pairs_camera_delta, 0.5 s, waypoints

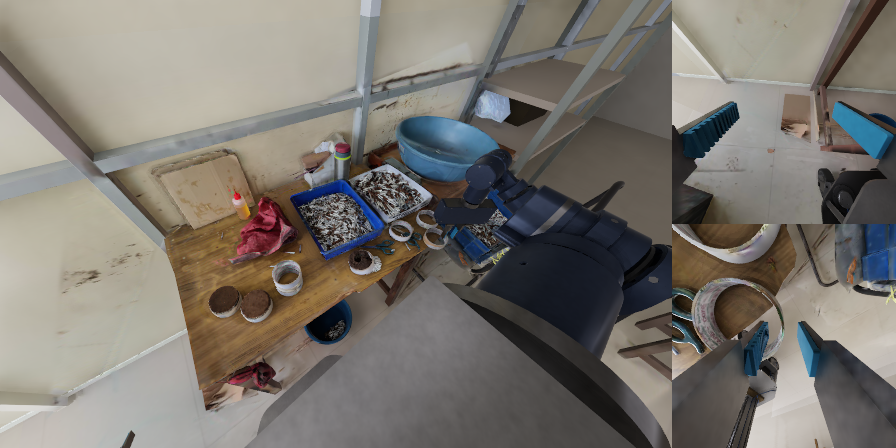R 408 40 791, -2 66 75, 100 1 2, 28. L -551 555 522, -45 2 89, 78 -47 40, 92. Base. Head -38 50. Camera 656, 1 -65 -76

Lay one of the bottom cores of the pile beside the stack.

R: position x=+0 y=+9 z=+11 grip=-28 | L: position x=+0 y=+0 z=+0 | base forward=+0 left=+0 turn_left=+0.0
